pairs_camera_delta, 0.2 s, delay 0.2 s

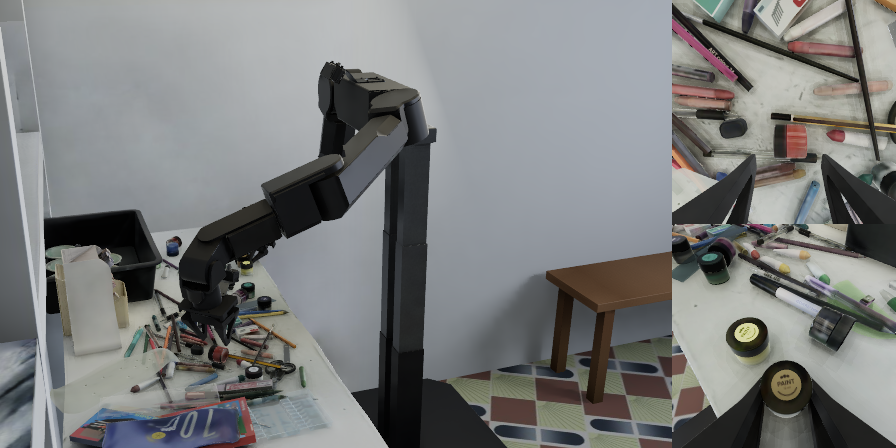R -243 97 2041, -31 75 -59, -93 -12 34, 32. L -243 227 1555, 8 85 52, 91 14 -38, 51. Base. Camera 806, 0 -94 -34

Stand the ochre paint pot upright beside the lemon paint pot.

R: position x=+0 y=+2 z=+1 rotation rx=+0.2 ry=-0.1 rz=-0.1 grip=-11 | L: position x=-3 y=+5 z=-6 rotation rx=-1.0 ry=-0.3 rz=+0.6 grip=+1 | base forward=+0 left=+0 turn_left=+0.0
